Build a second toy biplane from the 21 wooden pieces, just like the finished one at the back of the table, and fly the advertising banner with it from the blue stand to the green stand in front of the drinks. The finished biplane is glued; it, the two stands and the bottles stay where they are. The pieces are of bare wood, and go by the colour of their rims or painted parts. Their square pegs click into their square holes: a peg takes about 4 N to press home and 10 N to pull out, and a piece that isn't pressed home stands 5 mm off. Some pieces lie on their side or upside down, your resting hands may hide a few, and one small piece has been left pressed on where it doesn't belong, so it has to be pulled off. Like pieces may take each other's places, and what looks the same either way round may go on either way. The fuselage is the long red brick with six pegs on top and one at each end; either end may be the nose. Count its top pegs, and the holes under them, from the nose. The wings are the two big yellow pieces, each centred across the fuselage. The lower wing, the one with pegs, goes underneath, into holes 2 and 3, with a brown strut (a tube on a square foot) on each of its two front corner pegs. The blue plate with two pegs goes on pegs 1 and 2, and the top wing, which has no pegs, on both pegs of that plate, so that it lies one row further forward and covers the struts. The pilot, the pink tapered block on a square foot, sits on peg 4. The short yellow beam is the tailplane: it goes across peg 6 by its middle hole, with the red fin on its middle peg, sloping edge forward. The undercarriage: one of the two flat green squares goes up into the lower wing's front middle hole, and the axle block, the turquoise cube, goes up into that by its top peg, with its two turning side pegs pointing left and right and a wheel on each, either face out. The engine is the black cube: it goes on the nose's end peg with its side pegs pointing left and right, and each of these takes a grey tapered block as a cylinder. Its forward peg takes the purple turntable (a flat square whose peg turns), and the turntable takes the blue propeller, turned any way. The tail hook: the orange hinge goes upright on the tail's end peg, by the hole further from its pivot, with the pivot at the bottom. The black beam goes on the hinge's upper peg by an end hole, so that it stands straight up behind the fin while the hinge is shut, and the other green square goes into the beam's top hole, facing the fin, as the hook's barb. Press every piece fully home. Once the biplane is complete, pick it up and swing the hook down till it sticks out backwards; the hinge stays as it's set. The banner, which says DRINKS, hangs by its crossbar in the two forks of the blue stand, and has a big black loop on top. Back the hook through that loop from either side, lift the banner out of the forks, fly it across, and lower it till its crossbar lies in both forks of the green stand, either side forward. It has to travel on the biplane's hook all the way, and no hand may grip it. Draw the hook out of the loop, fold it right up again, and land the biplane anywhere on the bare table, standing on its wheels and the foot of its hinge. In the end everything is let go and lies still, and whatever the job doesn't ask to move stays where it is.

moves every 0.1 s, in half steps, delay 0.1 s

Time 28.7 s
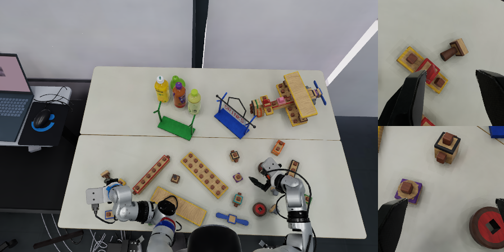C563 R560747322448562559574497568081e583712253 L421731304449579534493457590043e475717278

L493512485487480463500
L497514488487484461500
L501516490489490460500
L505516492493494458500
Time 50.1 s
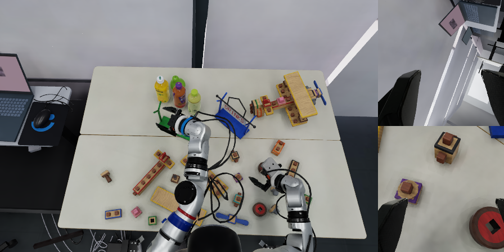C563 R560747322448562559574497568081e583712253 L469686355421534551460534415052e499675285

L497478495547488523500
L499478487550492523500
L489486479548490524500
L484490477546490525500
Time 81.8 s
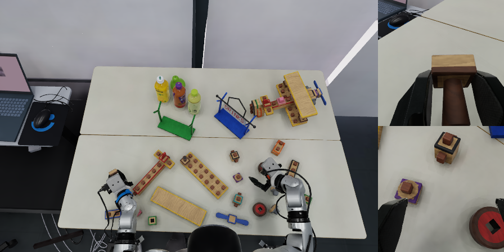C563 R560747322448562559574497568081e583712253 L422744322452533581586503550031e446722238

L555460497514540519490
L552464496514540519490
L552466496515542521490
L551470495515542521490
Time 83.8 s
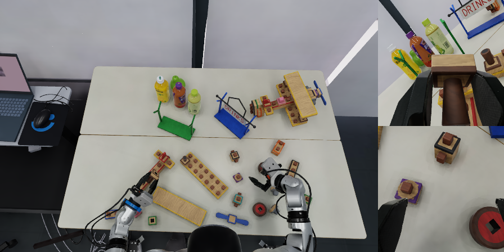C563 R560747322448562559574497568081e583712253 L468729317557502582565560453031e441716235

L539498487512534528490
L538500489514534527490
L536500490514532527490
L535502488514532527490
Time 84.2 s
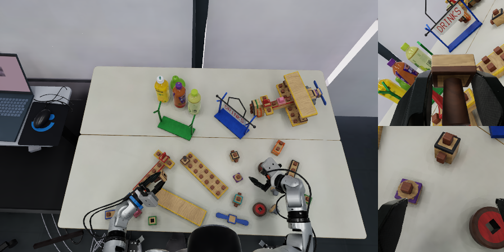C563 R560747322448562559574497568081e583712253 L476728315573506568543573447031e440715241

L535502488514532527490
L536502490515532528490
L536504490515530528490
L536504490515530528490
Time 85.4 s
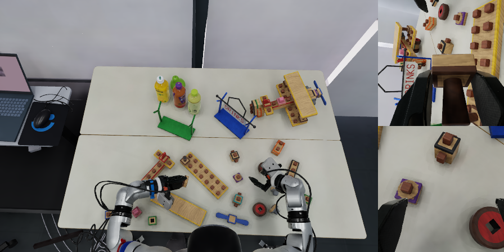C563 R560747322448562559574497568081e583712253 L496731310589536527474591467031e442712258

L520502495511514514490
L520500497511514514490
L522498501512516516490
L513496499508510509490
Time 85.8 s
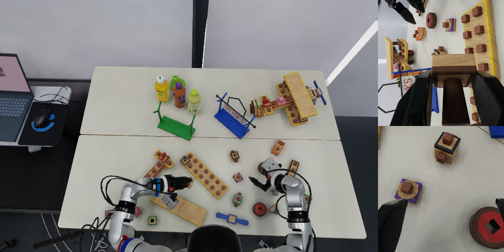C563 R560747322448562559574497568081e583712253 L501732309587546520458588479031e444712262

L512496500507508507490
L513496499510508508490
L516496499512510512490
L516496499512512512490
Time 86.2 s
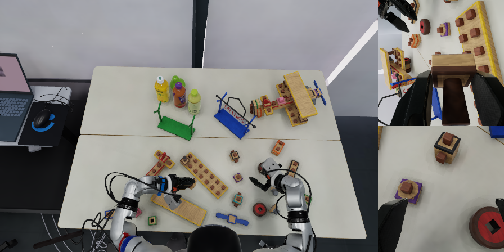C563 R560747322448562559574497568081e583712253 L503733309584551517451586486031e445711264

L513496502509508506490
L508494502504504502490
L504492502
L502490503
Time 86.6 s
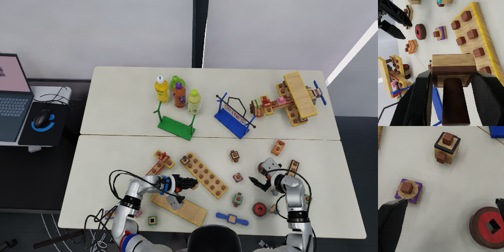C563 R560747322448562559574497568081e583712253 L505734308582556515445583493031e446711265

L500488504
L500488504
L500488504
L499492503
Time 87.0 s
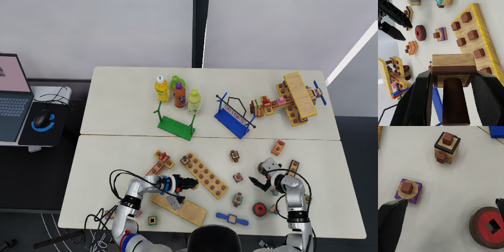C563 R560747322448562559574497568081e583712253 L505733308582555514445583493031e446711266

L499496503
hold
hold
L511504498509508511490
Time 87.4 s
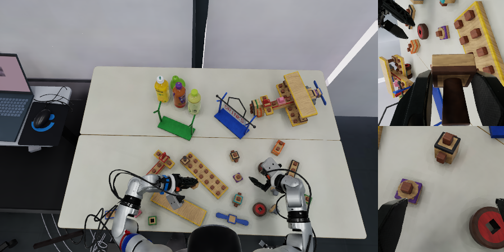C563 R560747322448562559574497568081e583712253 L505732308582555515446584493031e446711266

L523508495517516520490
L532514492523524530490
L531522490523524533490
L531522490524524535490
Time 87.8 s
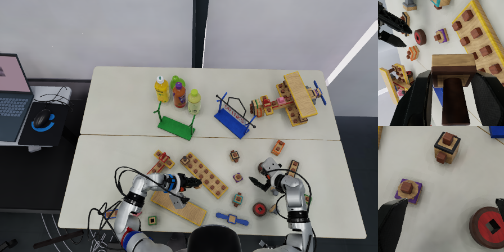C563 R560747322448562559574497568081e583712253 L509732308578561513437578507031e448710269

L530524491524524535490
L531524493525522534490
L529526494527522533490
L527526495529520532490
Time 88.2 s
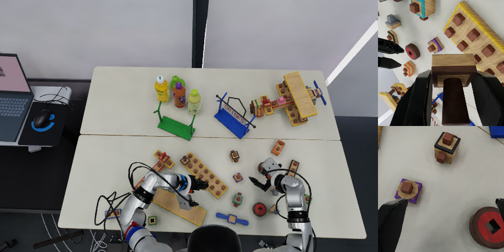C563 R560747322448562559574497568081e583712253 L514734307568572513428564525031e452709274

L526524496529520532490
L524524497529520532490
L524524497532520532490
L522526498532520532490
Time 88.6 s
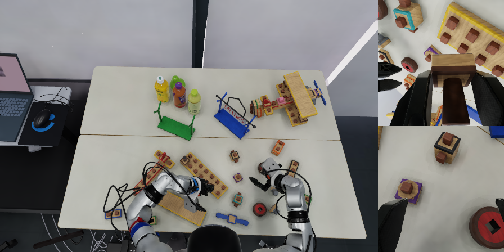C563 R560747322448562559574497568081e583712253 L519738306556581519422543546031e457709278

L522526498533520531490
L522526501533518531490
L520528502535518530490
L519530505535518530490
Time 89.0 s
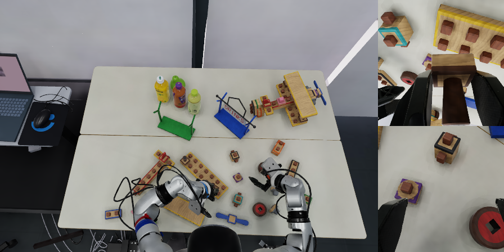C563 R560747322448562559574497568081e583712253 L523741306546585526423523560031e463709280

L517532504536518527490
L510524505526512519490
L508520505516508511490
L507522503509504506490
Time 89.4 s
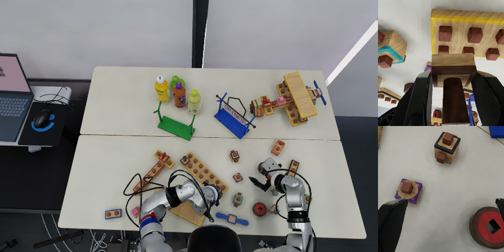C563 R560747322448562559574497568081e583712253 L527745306537585538428500569031e468711281

L507524503505502504490
L507522500
L508520502504502502490
L508520502506504501490
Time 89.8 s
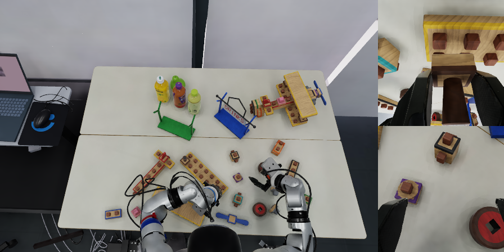C563 R560747322448562559574497568081e583712253 L526748307535585540428497569031e469712281

L509520499506504501490
L506514499
L506508499
L504504500
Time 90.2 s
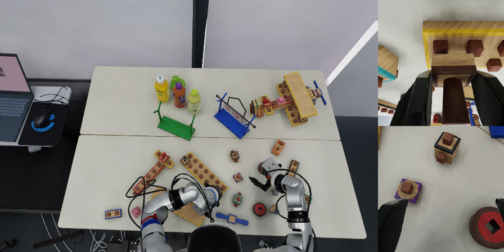C563 R560747322448562559574497568081e583712253 L527751307534584541429495570031e470713280

L506504499
L505502497
L503502498
L503502498
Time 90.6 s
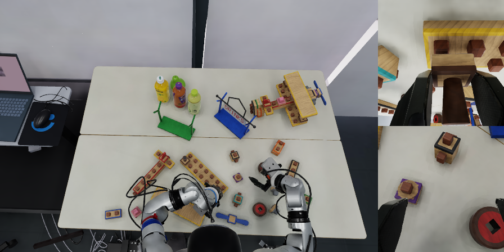C563 R560747322448562559574497568081e583712253 L527751307534584541429495570031e470713280

hold
hold
hold
hold
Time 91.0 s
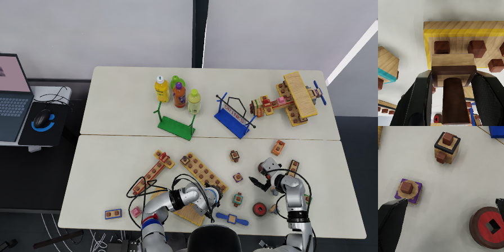C563 R560747322448562559574497568081e583712253 L528751307534584542429494570031e470714280

L504502495
L507506493
L507508493
L503506498
L498506501
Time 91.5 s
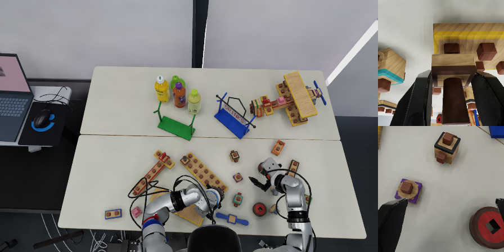C563 R560747322448562559574497568081e583712253 L529752305535584541430495571031e471714279

L498504501
L498504501
hold
hold
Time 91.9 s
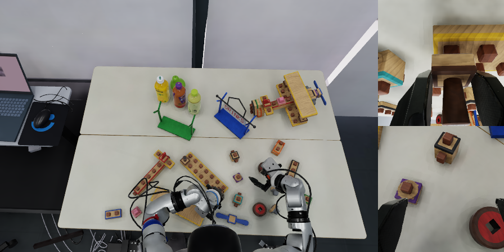C563 R560747322448562559574497568081e583712253 L529753305535584542429494571031e471715279

hold
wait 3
L498502501497500499490
hold
hold
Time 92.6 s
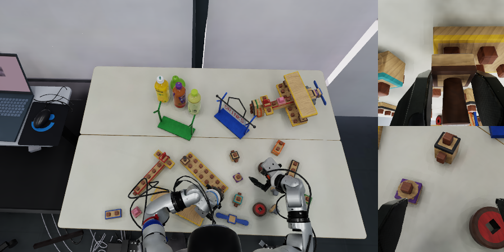C563 R560747322448562559574497568081e583712253 L529753305535584541429495571031e471715279

hold
L499500503
L499502503
hold
L500504500
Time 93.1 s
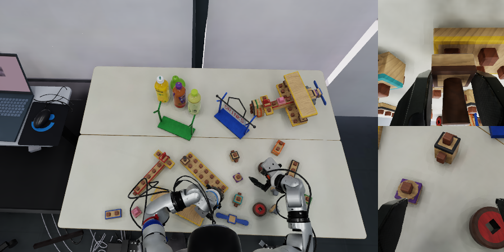C563 R560747322448562559574497568081e583712253 L529753305535584540429495571031e471715279

hold
L500504500
L500506500
L499506498
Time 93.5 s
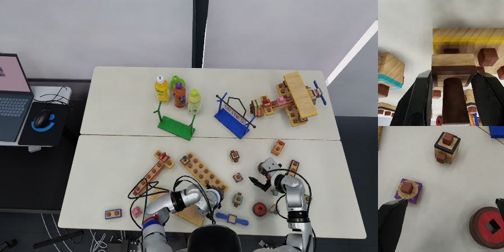C563 R560747322448562559574497568081e583712253 L529754306535584541429495571031e471715279

L499506498
hold
hold
hold
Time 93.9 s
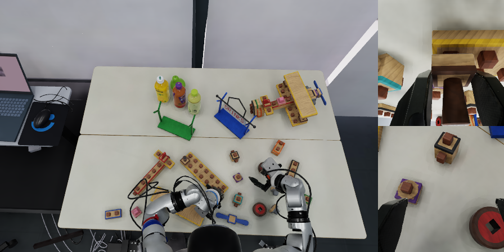C563 R560747322448562559574497568081e583712253 L529754306535584541429495571031e471715279

L499508498
L497512499
L496516498499502503490
L495518496498502504490
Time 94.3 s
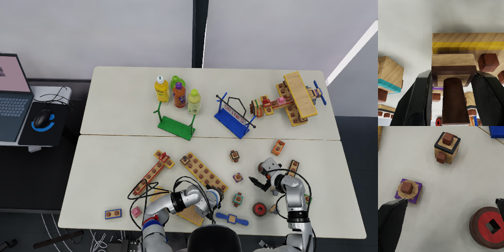C563 R560747322448562559574497568081e583712253 L529755306535584541429495571031e471715278

L493520493496502505490
L491518494
L494514494
L496514493
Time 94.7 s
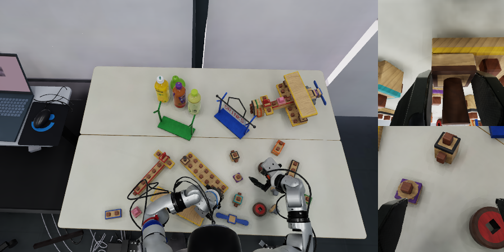C563 R560747322448562559574497568081e583712253 L529756306535584540430495571031e471715278

L494514494
L494514494
L494512494
L493512493
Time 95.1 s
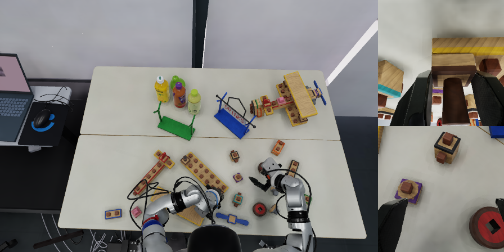C563 R560747322448562559574497568081e583712253 L529756306536584540430495571031e471715278

L493512493
L495512491
L495512491
L495508496498500501490
L497502499
L499502498500500500514
L499502498498500501507
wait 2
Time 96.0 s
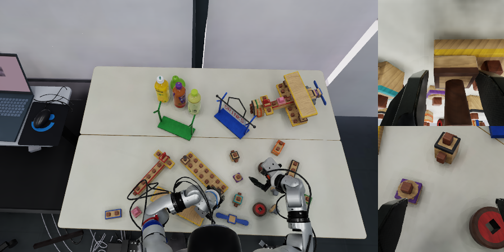C563 R560747322448562559574497568081e583712253 L529756305536585540430496571039e471715278

hold
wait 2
L497490499
L496480498
L501482497
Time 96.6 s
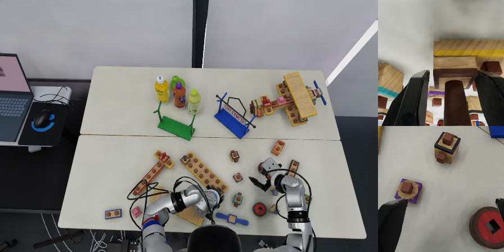C563 R560747322448562559574497568081e583712253 L529757305535585540430496571038e471715278

L502488499
L500496500
L502496499
L502496499
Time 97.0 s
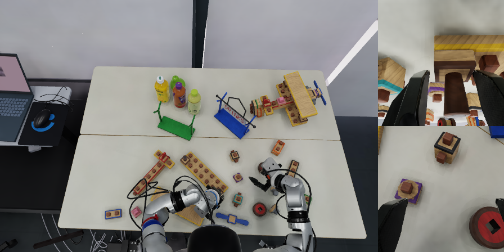C563 R560747322448562559574497568081e583712253 L529755305535585539430496572038e470715279

hold
hold
hold
hold
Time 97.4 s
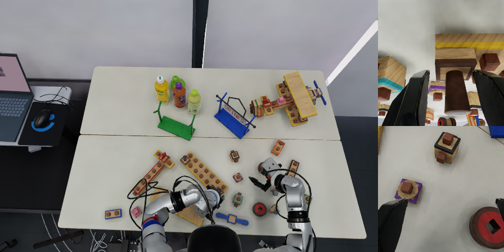C563 R560747322448562559574497568081e583712253 L529754305536585539430496572038e470715279

L491484496
L483468492
L473464486493490493500
L469468484486480485500
L462476484481470481500
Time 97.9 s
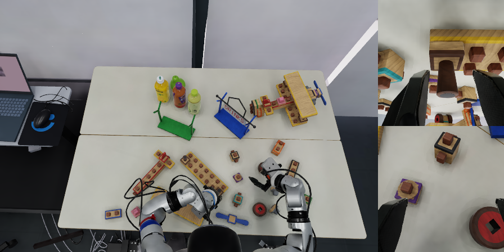C563 R560747322448562559574497568081e583712253 L525750304536585539428498569038e467714278

L462480484480468479500
L462482484479466478516
L460484485479466478516
L458486486479466478509e446494465
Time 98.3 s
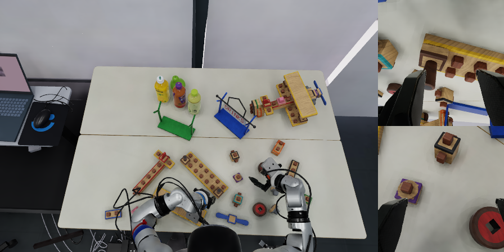C563 R560747322448562559574497568081e583712253 L518747302537585537418512555044e460716274

L456488485479466478500e444490462
L456490485478466476500
L461488482477468474500
L457488487478468476500
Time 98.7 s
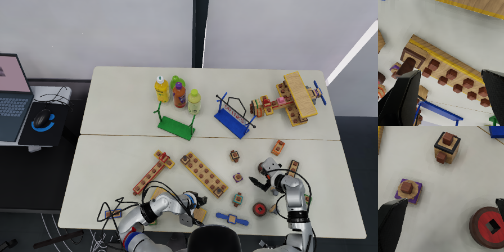C563 R560747322448562559574497568082e583712253 L507746299539585534410529531053e449714266

L456488485481466477500
L454490486481466477500
L454490486481466477500
L453490489481466477500
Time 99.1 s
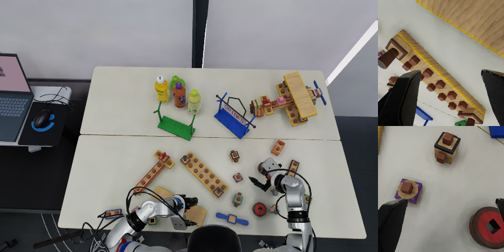C563 R560747322448562559574497568082e583712253 L498746296543585531410543507053e441712256

L453490489481466477500
L453490492481466477500
L450490491481466477500
L448492492481464477500
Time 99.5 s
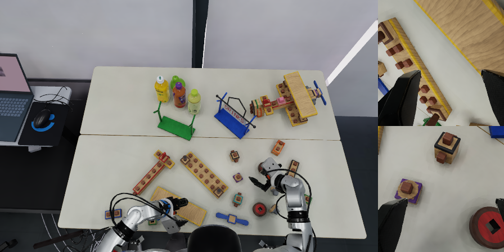C563 R560747322448562559574497568082e583712253 L490745293546583530416552486053e436708247

L448494492481464477500
L449492494484464477500
L448494492482466478500
L448494492482466478500
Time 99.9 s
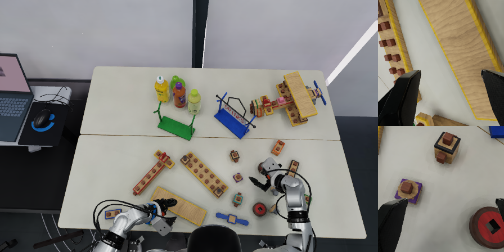C563 R560747322448562559574497568082e583712253 L480746290551581531431559458053e434703237

L446494493480466479500
L447496490480464479500
L447496490480464479500
L449498489481464477500
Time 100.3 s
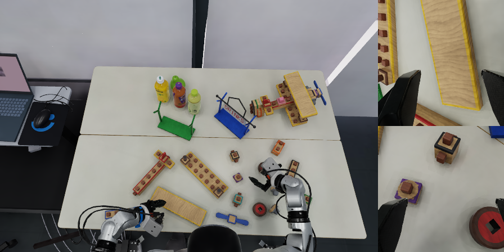C563 R560747322448562559574497568082e583712253 L472746288553579531446560441053e434700232

L450498491481464477500
L450500491479464478500
L449500489479464478500
L449504487477464479500
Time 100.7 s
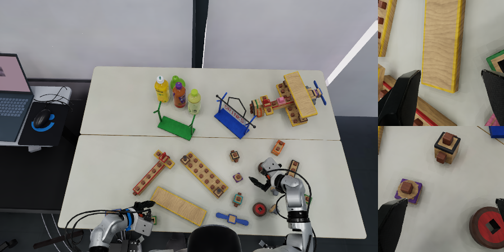C563 R560747322448562559574497568082e583712253 L462746286556575534470557424053e434698228

L449504487477464479500
L452504487476464480500
L452504487476464480500
L457506487476464480500
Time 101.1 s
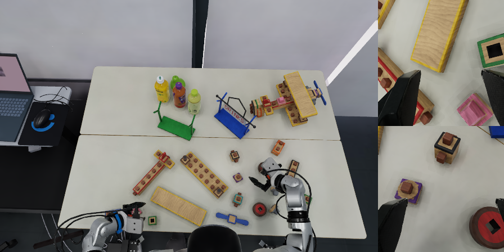C563 R560747322448562559574497568082e583712253 L455746284558572537494550414053e434697226

L455508488476462480500
L457510487474462481500
L458512486474462481500
L461512486474464481500
